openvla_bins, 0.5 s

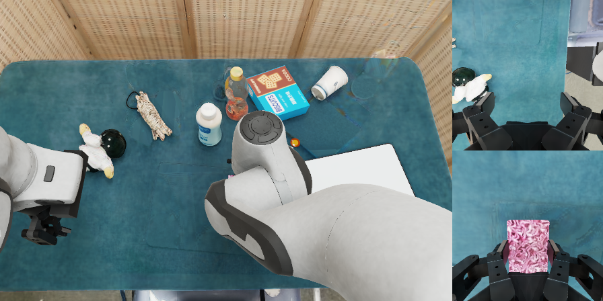R 54 87 799, 0 38 92, -1 92 -38, 50. L -283 98 560, -2 38 93, -2 93 -38, 85. Camera 867, 2 -36 -93

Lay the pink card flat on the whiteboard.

175 125 130 128 128 128 31 128 128 128 128 128 128 255
